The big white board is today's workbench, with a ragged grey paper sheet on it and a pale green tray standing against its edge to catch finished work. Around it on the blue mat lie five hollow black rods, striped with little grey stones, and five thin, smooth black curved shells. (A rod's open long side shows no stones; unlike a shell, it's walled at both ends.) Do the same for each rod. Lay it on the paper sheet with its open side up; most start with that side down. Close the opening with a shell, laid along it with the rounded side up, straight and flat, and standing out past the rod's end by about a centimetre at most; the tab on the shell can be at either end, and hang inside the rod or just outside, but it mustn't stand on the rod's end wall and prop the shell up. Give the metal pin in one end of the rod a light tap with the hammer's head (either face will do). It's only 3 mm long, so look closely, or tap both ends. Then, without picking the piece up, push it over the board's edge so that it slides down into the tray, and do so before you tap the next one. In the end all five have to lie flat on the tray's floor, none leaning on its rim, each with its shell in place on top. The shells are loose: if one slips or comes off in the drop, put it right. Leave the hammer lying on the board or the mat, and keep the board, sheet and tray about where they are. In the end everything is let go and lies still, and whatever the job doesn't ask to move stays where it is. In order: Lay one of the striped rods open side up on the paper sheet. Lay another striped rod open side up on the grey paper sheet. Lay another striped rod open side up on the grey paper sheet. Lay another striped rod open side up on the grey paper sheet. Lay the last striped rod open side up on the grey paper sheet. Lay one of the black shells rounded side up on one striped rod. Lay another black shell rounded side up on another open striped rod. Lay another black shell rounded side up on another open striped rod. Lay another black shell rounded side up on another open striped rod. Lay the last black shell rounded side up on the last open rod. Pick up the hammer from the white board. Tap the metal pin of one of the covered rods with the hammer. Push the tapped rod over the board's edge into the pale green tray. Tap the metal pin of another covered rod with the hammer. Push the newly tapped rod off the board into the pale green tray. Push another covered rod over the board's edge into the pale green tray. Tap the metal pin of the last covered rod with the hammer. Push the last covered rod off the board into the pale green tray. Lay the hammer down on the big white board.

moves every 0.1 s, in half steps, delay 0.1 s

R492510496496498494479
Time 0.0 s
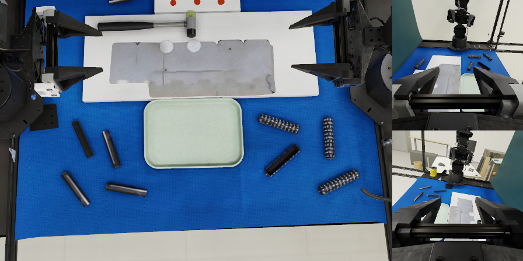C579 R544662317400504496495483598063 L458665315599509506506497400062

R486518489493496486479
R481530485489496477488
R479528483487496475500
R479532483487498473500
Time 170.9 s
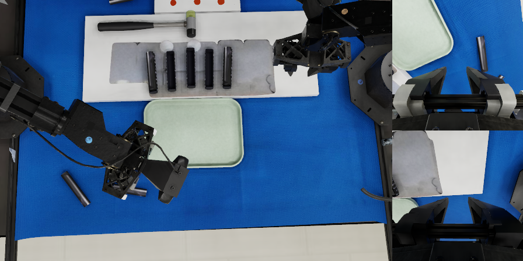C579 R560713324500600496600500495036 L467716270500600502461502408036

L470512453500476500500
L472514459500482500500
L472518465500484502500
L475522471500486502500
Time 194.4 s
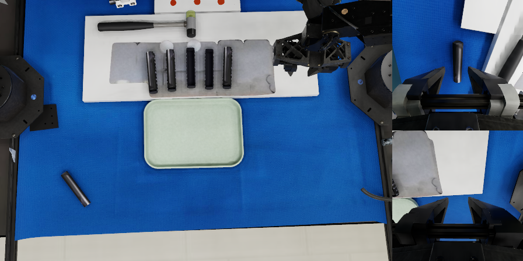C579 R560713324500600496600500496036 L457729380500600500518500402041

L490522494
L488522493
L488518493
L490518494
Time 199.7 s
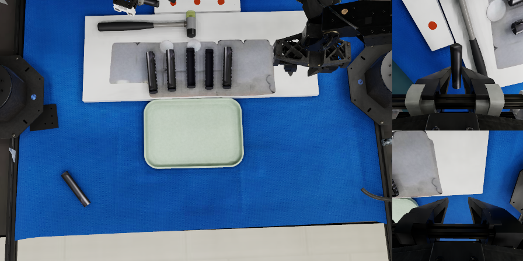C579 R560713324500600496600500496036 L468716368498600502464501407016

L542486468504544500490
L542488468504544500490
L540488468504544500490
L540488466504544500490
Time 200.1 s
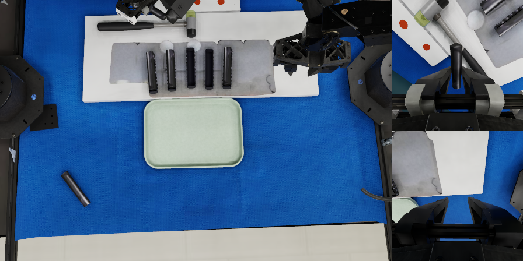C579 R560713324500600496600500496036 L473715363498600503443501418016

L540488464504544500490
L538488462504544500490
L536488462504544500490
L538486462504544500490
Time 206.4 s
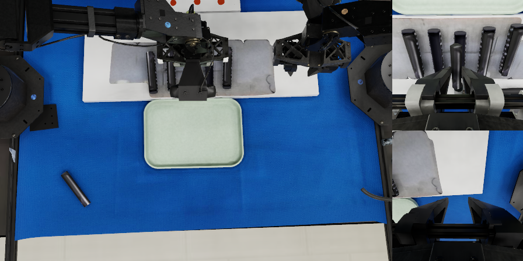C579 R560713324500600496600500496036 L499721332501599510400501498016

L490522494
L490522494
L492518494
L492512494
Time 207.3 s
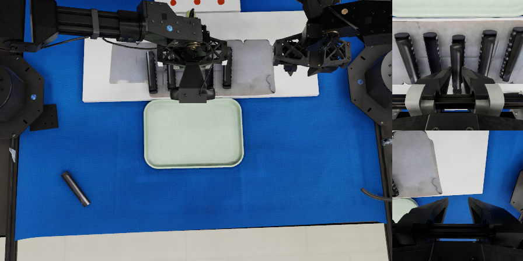C579 R560713324500600496600500496036 L499725332500600510400500498016

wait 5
L496494498502500498490
L494488498
L496490498
L498488498
L496496498
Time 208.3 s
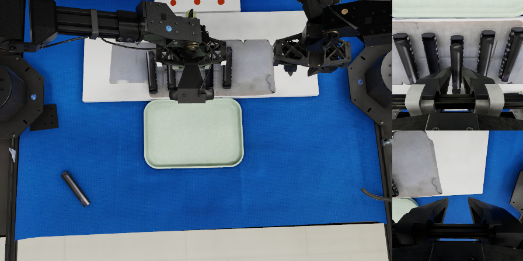C579 R560713324500600496600500496036 L498725332499600510400500498016

L496502498500500500490
L496502498
hold
hold
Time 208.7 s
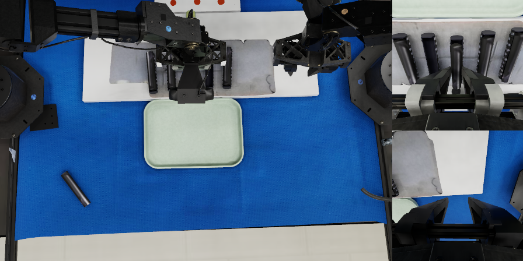C579 R560713324500600496600500496036 L498725332499600510400500498016

hold
hold
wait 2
L500496498
L502494500
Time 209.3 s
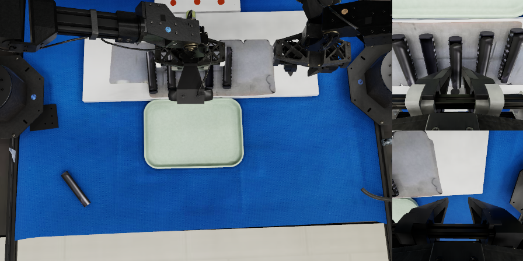C579 R560713324500600496600500496036 L498726332499600510400499498016

L502496500
L502496498
L502494500
L502496500
L502494500
L502496500
L502496500
L502496500
L502496500
L502496500
L502496500
L502494500
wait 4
L500500500500502502521
L500502500500500502521
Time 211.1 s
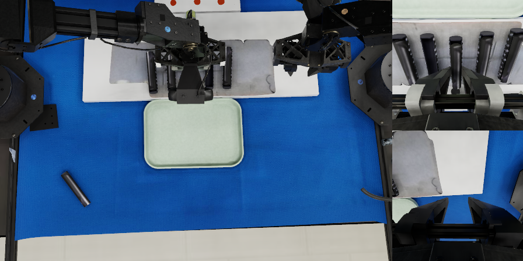C579 R560713324500600496600500496036 L498725332499600510400500498018

L500500500500500500516
L504500500
hold
hold
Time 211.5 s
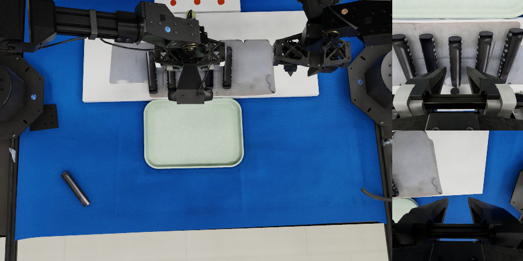C579 R560713324500600496600500496036 L497725332499600510400499498036

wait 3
L504474494500498498500
L509448488500496494500
L504426464498494494500
L501416442498492494500
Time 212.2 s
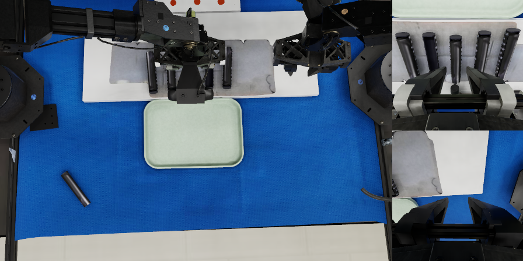C579 R560713324500600496600500496036 L497721331500600510400500496036

L487432427498490498500
L480446425498490498500
L477460433498490500500
L471470435496488502500
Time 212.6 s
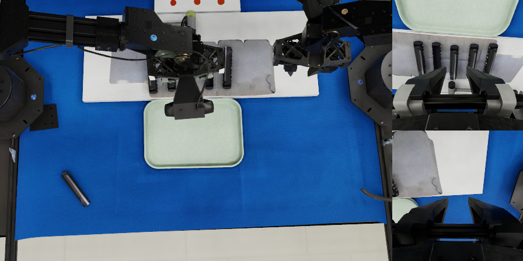C579 R560713324500600496600500496036 L496710321502600510400503491036

L467474430496488502500
L467476432498488502500
L463480430498490500500
L459486428498488500500
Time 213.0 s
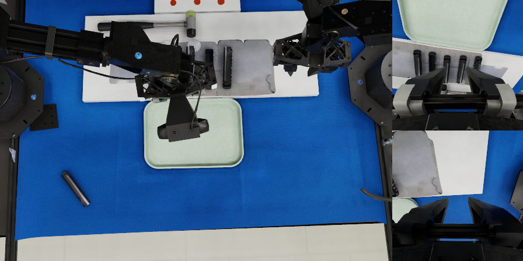C579 R560713324500600496600500496036 L491703307502600508402503483036

L459488432496488500500
L457492430496488502500
L453496430496488502500
L457498438498490502500
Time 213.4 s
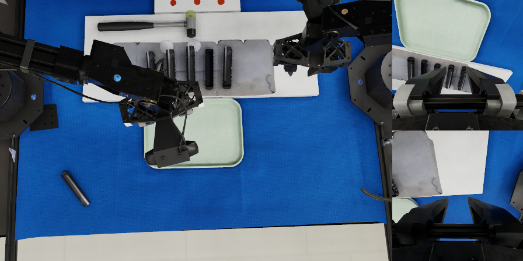C579 R560713324500600496600500496036 L484700295503600507403505474036

L453502438498490502500
L447504439496488502500
L453508446498490502500
L448510447498488502500
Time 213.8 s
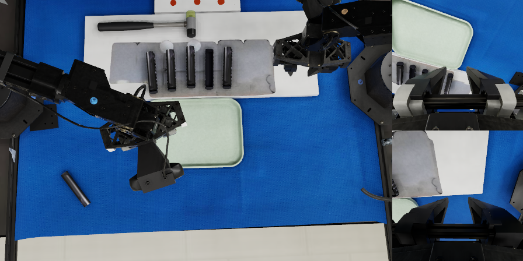C579 R560713324500600496600500496036 L477698284503600505406505467036

L444510447498486502500
L452510458498490502500
L448514457498492504500
L442518455498488504500
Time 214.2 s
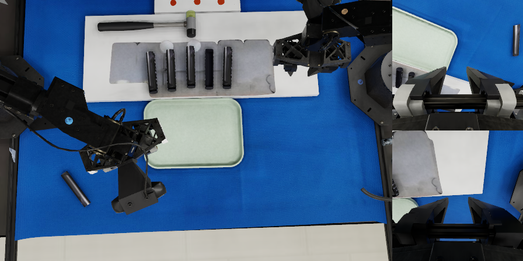C579 R560713324500600496600500496036 L468698275503600504408505461036

L454518464498490504500
L448520463500492504500
L442524465500488504500
L432530461498488504500
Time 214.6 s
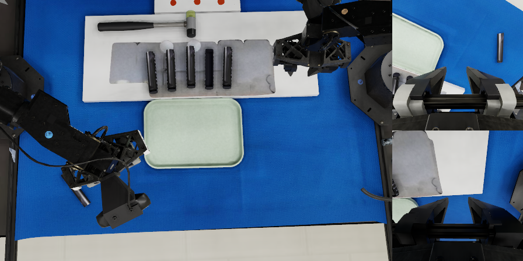C579 R560713324500600496600500496036 L459700269503600502411503454036

L432532463500488504500
L433538469500488504500
L437540473500488504500
L443544479500490504500
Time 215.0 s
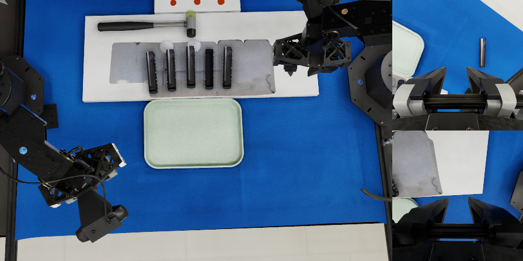C579 R560713324500600496600500496036 L448704262502600501415502447036

L447544483500490504500
L451544488502490504500
L452546490502492504500
L456550496504492506500
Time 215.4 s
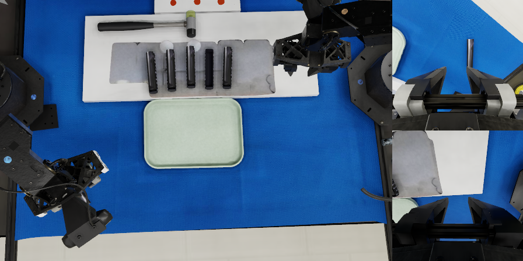C579 R560713324500600496600500496036 L439710259502600500419501441036

L458556500506494506500
L464552502506494506500
L464550502506494506500
L470546503504496506500
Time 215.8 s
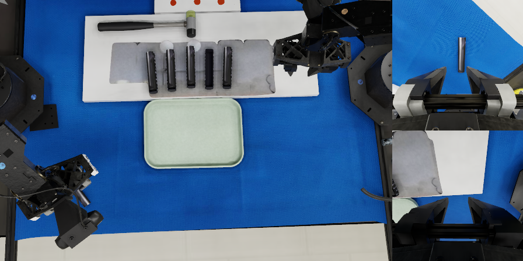C579 R560713324500600496600500496036 L433716258501600500422501438036

L474546503504496504500
L480542505504496504500
L484540507506498504500
L488532509506500504500
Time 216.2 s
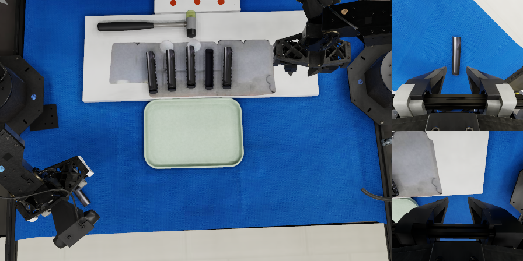C579 R560713324500600496600500496036 L430721257500600500423500436036

L490530510506500504500
L490530508504500504500
L492526508504500504500
L492522510506498504500
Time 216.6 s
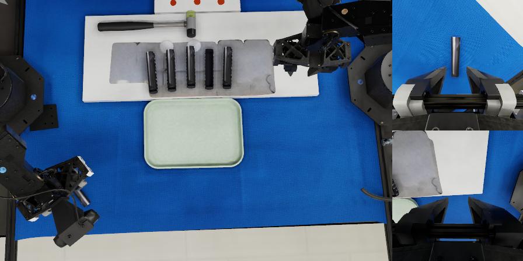C579 R560713324500600496600500496036 L429723257500600500423500436036

L496512506504500502500
L500504502502500502500
L500504502
L500506502
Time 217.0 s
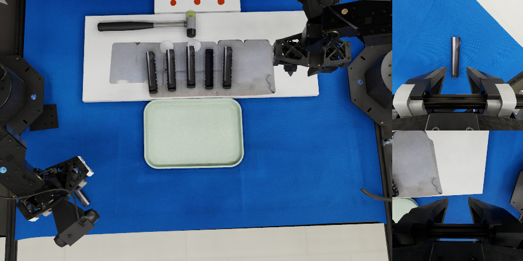C579 R560713324500600496600500496036 L429723257500600499423500436036

L500506502
L500508502
L500508502
L500508502
L500508502
L500508502
L500506502
L500506502
L500504500
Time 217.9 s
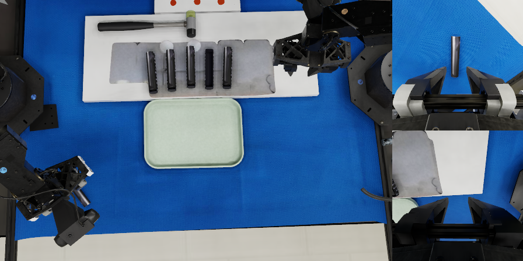C579 R560713324500600496600500496036 L429723257500600500423500436036

hold
hold
hold
hold
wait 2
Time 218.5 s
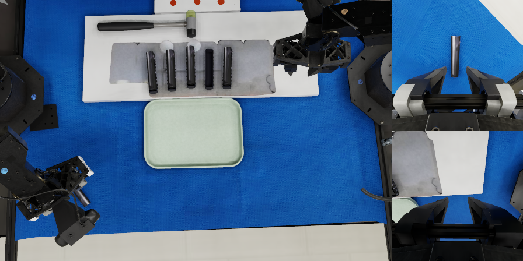C579 R560713324500600496600500496036 L429724258499600500423500436036

hold
L500516504502502500506
L502534510504504502506
L500540510504506502500
L499540512
L495536514
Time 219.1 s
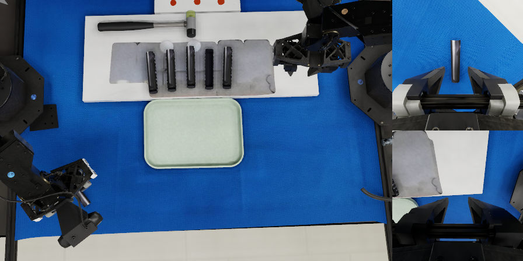C579 R560713324500600496600500496036 L430727257499600501422500438041

L495534514502502500500
L495530514
L493526514
L493522516
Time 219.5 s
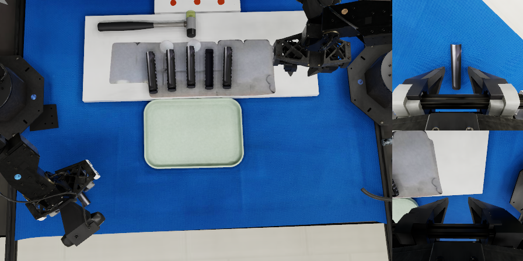C579 R560713324500600496600500496036 L430733257500600501421500439041

L493520516
L493516514
L493510514
L494504508
